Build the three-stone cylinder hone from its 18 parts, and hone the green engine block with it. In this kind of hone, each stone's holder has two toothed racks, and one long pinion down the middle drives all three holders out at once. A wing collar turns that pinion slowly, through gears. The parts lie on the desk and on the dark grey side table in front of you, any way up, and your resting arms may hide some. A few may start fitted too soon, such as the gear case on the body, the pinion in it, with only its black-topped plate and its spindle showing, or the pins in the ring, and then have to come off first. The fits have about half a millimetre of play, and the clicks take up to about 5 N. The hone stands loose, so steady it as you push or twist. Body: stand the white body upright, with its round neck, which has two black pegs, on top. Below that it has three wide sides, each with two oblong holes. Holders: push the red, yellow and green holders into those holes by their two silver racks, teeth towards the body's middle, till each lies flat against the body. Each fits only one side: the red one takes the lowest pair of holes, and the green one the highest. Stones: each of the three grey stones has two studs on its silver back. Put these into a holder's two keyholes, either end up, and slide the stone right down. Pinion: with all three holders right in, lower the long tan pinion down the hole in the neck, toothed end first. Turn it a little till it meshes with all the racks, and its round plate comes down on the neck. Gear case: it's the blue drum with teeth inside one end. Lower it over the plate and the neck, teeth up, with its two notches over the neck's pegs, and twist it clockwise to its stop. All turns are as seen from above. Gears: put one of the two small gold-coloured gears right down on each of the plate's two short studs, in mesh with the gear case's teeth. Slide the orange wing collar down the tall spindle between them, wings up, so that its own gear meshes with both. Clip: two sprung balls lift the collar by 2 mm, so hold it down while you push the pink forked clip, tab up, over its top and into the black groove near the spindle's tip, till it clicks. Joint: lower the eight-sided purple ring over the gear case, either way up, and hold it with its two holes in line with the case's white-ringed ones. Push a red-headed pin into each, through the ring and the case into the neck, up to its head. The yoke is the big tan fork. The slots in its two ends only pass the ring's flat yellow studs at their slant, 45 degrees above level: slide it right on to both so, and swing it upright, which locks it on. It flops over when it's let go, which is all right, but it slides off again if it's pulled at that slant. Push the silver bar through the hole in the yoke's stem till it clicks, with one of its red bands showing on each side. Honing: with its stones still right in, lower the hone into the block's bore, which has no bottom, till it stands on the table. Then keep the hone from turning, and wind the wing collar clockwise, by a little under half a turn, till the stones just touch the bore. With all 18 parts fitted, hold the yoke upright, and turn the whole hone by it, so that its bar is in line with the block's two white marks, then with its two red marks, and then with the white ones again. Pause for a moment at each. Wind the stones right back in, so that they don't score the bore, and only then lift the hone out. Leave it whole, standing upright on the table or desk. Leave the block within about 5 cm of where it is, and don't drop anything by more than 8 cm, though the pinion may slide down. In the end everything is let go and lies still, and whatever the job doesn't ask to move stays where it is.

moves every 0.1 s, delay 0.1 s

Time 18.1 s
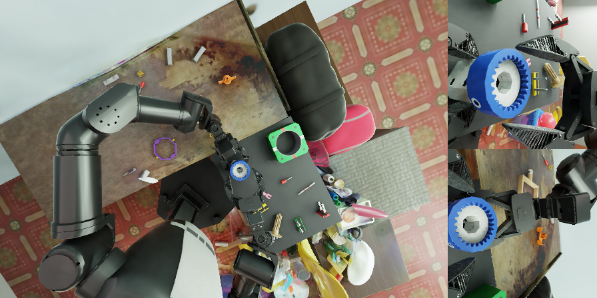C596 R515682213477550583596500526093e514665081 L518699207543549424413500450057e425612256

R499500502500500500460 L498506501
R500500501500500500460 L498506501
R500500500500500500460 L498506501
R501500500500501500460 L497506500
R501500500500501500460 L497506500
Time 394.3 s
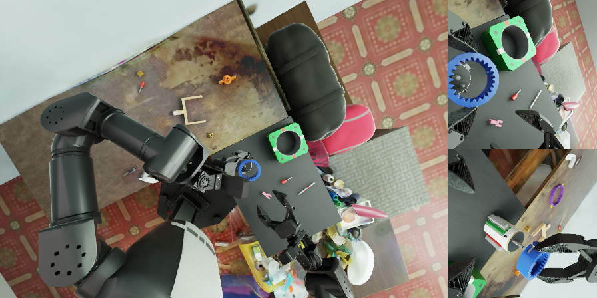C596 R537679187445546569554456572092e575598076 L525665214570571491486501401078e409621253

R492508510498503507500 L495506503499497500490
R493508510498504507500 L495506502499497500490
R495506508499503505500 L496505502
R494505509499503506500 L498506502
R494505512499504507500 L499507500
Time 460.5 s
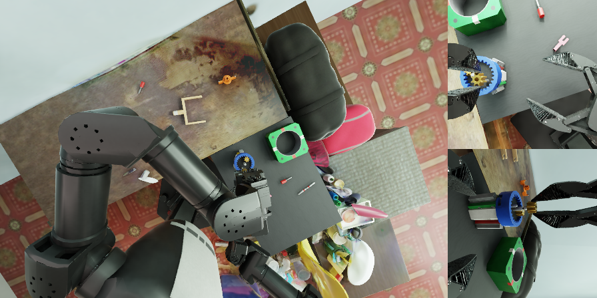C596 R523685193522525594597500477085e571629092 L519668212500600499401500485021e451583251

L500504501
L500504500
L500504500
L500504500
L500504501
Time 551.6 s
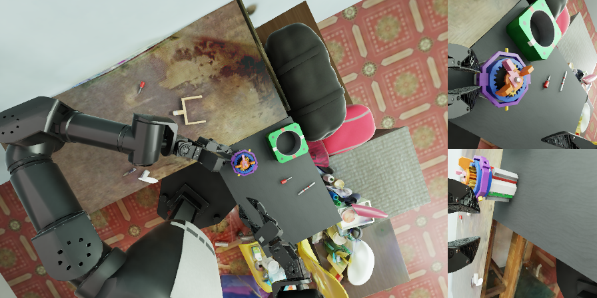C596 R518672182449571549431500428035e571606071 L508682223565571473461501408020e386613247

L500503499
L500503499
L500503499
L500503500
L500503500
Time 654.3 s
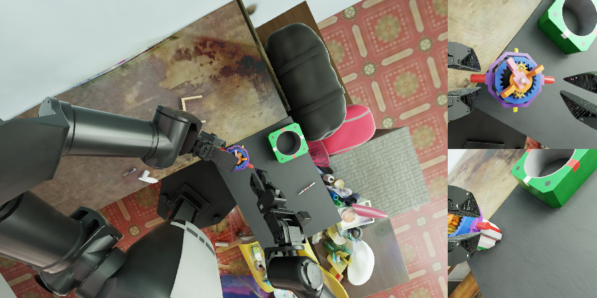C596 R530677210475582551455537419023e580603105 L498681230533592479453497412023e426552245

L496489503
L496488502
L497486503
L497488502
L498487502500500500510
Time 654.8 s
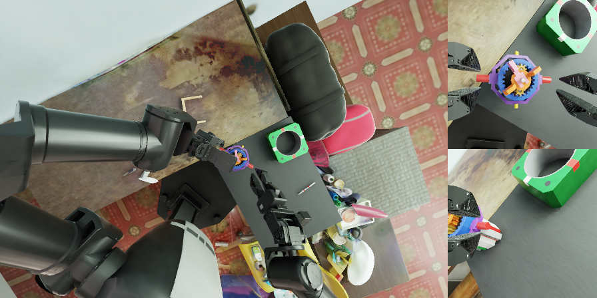C596 R530677210475582551455537419023e580603105 L496675231533592479453497412023e421548242

L498486501500500501510
L499485501500500500508
L500489501
L500494501
hold
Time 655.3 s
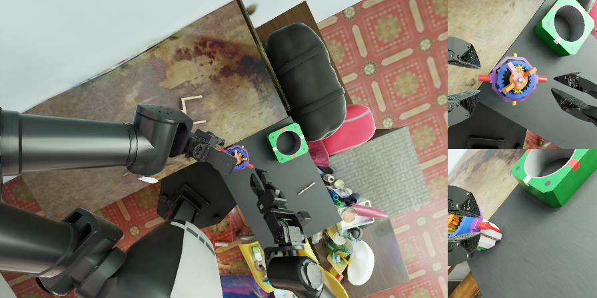C596 R530677210475582551455537419023e580603105 L496669231533592479452497412033e418545239

hold
hold
L493505512501495502500e498503502
L476518542503484507500e492511509
L450534573506472513500e484522516
L420546583506465519500e479530520
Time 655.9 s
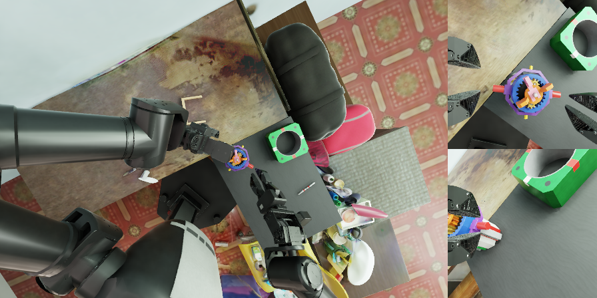C596 R530677210475582551455537419023e580603105 L489674243529595487467498406033e416547241

L400548569503465522500e477532519
L401540545501471521500e479529514
L431526523500482515500e486520509
L471511508500493506500e495509504
L495502502
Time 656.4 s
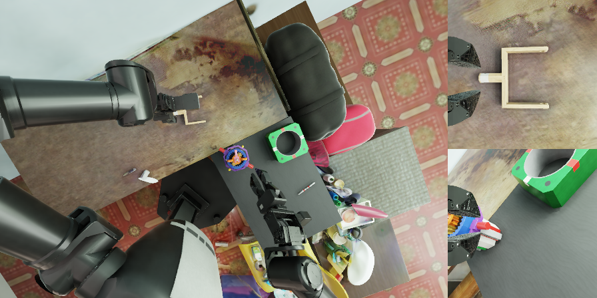C596 R530677210475582551455537419023e580603105 L449692268500600500513500401033e407560248

hold
hold
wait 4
L499506500
L499512500
L498515499
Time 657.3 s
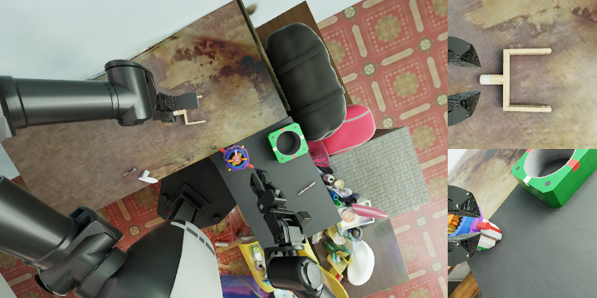C596 R530677210475582551455537419023e580603105 L448693268500600500514500401033e407561249

L500515500
L501514500499500501500
L500513500
L501509500
L500509500
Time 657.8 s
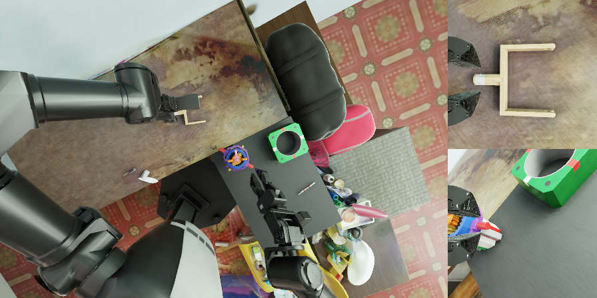C596 R530677210475582551455537419023e580603105 L448700268499600499514499401033e410565251

L501509501
L500510500
L501506500
L500502500500500500468
L501500501501500500468
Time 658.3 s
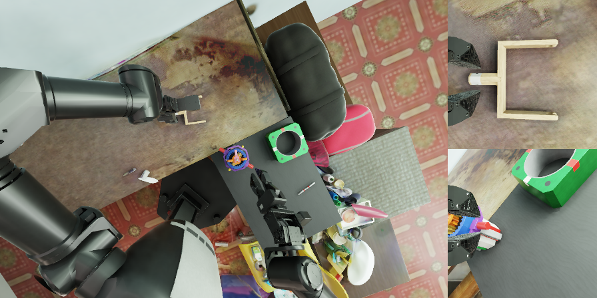C596 R530677210475582551455537419023e580603105 L448704268498600499514499401028e411567252

L501500501501500500477
L501500500500500500484
L501500500500500500484
L501500500500500500484
L500494500
L500488500
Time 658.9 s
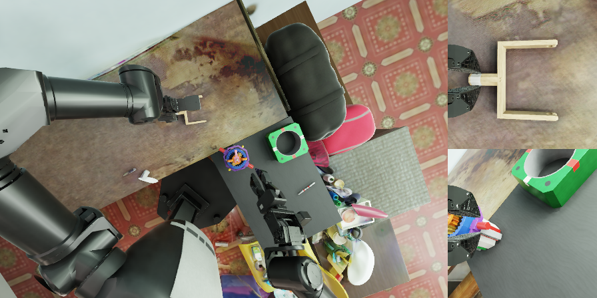C596 R530677210475582551455537419023e580603105 L448703268498600500514500401018e411567252

L501490500
L500490500
L498488499
L499486500
L499492500
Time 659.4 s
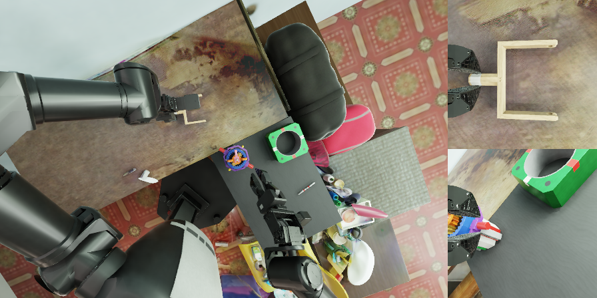C596 R530677210475582551455537419023e580603105 L448698268499600500514500401018e409564251

L499497500
hold
hold
hold
hold
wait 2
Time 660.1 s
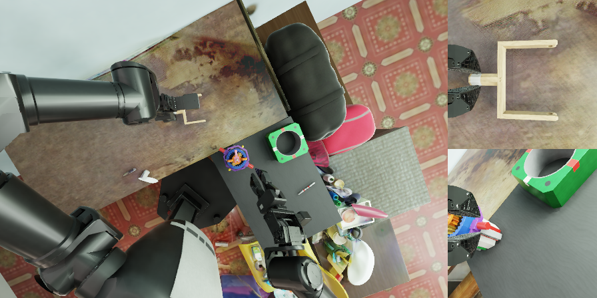C596 R530677210475582551455537419023e580603105 L448696268498600500514500401018e408562250

hold
L502499502500499498490e495500499
L506496510499497493490e485501498
L512491520499495487490e472504495
L516486529499493482490e460509492
L521481532499493476490e451516489
L524477531498494472490e446525487
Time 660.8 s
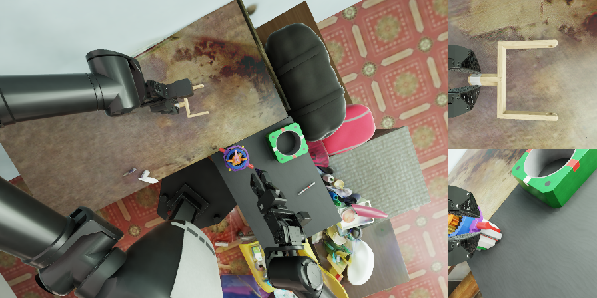C596 R530677210475582551455537419023e580603105 L454692276520598498519494402018e396566248

L527475525496497469490e447536485
L533474516495502467490e453548486
L538475504495507466490e462558487
L544476490496512466490e474565490
L549477475496517468490e489569494
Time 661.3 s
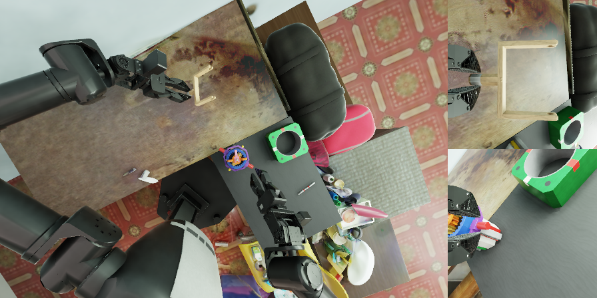C596 R530677210475582551455537419023e580603105 L471678283568572486504477403018e375587242

L554477462497522470490e505569499
L556478453499526473490e519565503
L553479446501528476490e529557507
L548481444503529480490e536546509
L539484447505527484490e538536509
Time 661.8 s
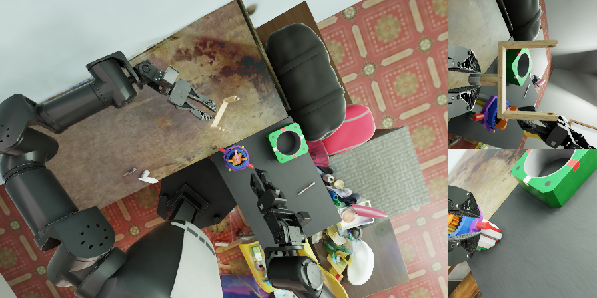C596 R530677210475582551455537419023e580603105 L496668259578535448451484414018e379617242

L531487455505523488490e535526508
L521491466504518491490e529517506
L513495481503511495490e518509504
L506498494501504498490e508504502
L502499499
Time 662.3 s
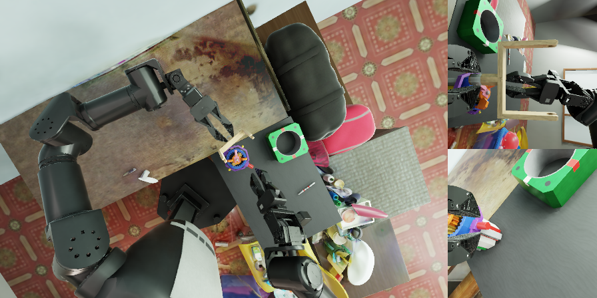C596 R530677210475582551455537419023e580603105 L507663241563527427424500435018e393628245

hold
hold
hold
R498491507500502505500
R497481515501503510500
R500471524502505513500
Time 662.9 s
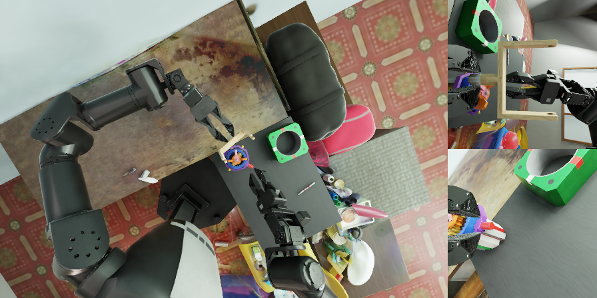C596 R528675212471581551452534419023e580603105 L507663241563527427424500435018e393628245

R500468527502506515500
R498463531503506516500
R498462531502507517500
R498461532502507518500
R499461533502507518500
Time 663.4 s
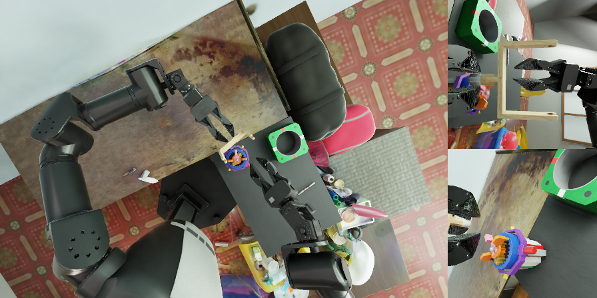C596 R526657225455568557436520426023e580602109 L507663241563527427424500435018e393628245

R499462533502507518500
R498461533502507518500e497510516
R500470526502506514500e497510513
R500477520502505511500
R501490510501503506500
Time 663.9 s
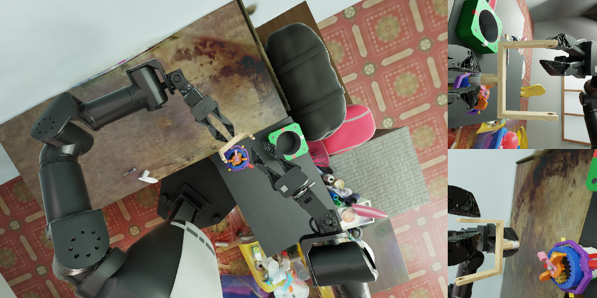C596 R524638240443551565426502433023e580605116 L507663241563527427424500435018e393628245

R502498503
R502502500
R502501501
R502501501
R502501501
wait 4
R495504506499500499500
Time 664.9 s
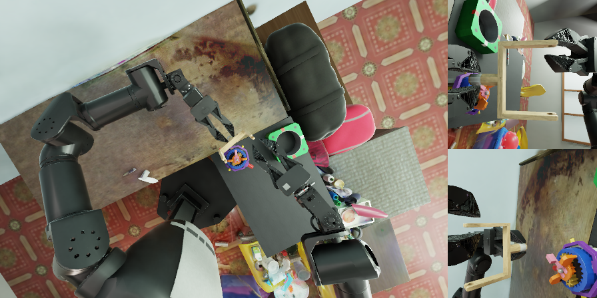C596 R524637242443549566424500435023e579606117 L507663241563527427424500435018e393628245

R490507511
R490505508
R493506506
R494507507
R492507506
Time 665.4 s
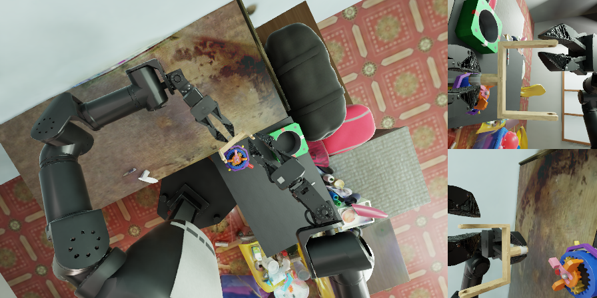C596 R521639246444549566424501435023e578607122 L507663241563527427424500435018e393628245

R494506505499500499500
R496504503
R497504503
R498503503
R496504503
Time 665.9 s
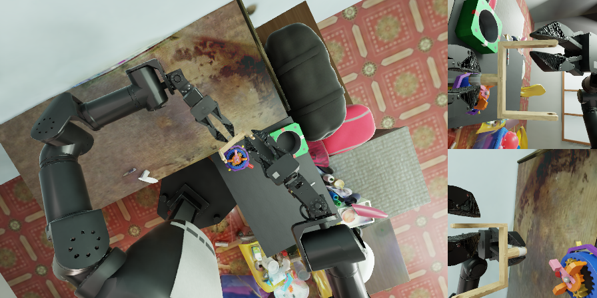C596 R519641248444550566424501435023e577607125 L507663241563527427424500435018e393628245

R496504503
R496505503
R497504502
R498502501500500500478
R499502500500500500478
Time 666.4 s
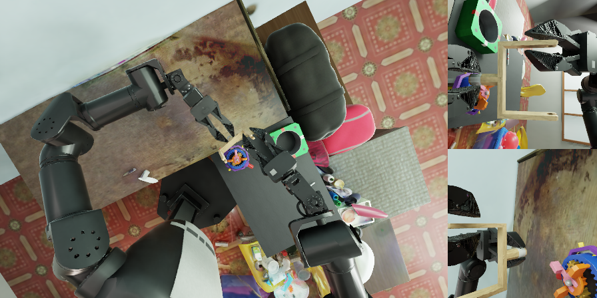C596 R517642250444550566424501435019e577608127 L507663241563527427424500435018e393628245

R499502499499500500486
R500502499499500500494
R500501499500500500494
R500501499500500500494
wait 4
L500499501500500500514
L500499501500500500511
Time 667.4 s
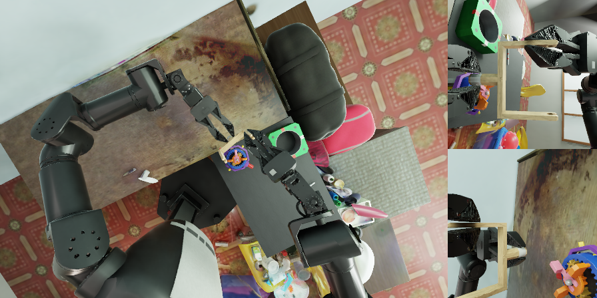C596 R517642250444550566424501435007e577608127 L507663241563527427424500435018e393628245

L500500501500500500508
L501500501
L501500500
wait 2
L498500503
L496499505
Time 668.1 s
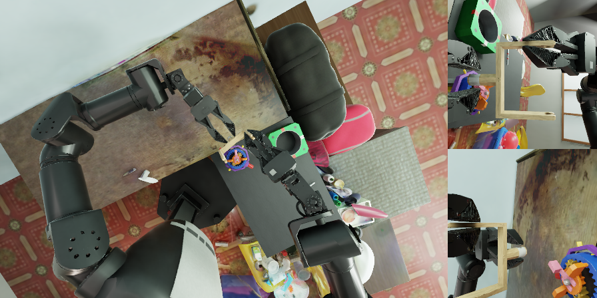C596 R517643249444551566424500435007e577608126 L507663241563527427424500435027e393628245

L496498505
L496498505
L495498505
L495498506
L496498505
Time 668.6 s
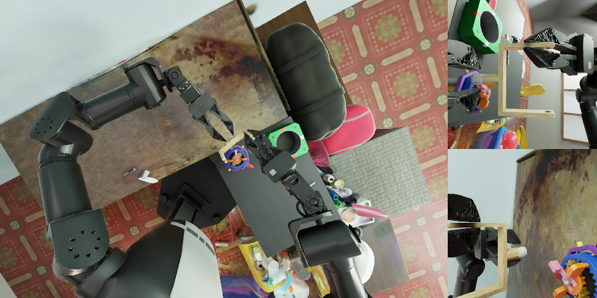C596 R517642250444550566424500435007e577608126 L505662243563527427424500435027e393628245

L497499504
L497499504
L497499504
L497498504
L497498504
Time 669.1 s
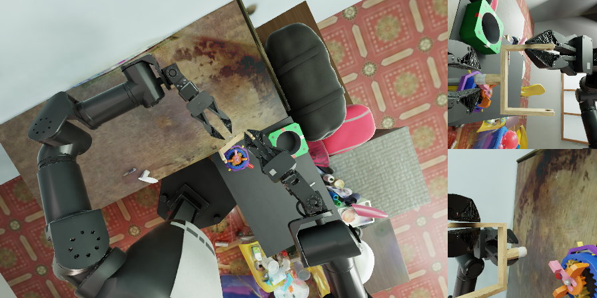C596 R517642250444550566424500435007e577608126 L504662244563527427424500435027e393627245

L497499504
L498499503
L498499503
L498498503
L497499503
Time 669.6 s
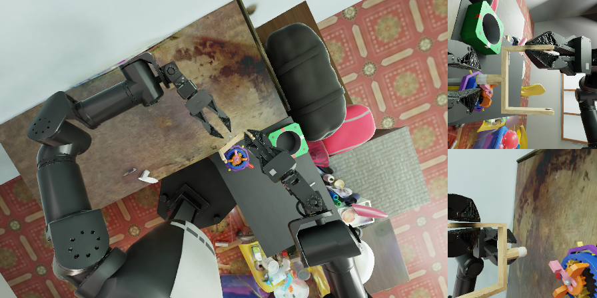C596 R517642250444550566424500435007e577608126 L503661245563527427424500435027e392627245

L497499503
L498499502
L498499502
L498499502
L498499503
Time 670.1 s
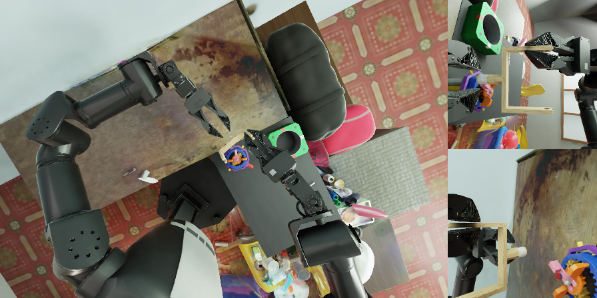C596 R517642250444550566424500435007e577608126 L502661246563527427424500435027e392627245

L497499503
L497499503
L498499502
hold
hold
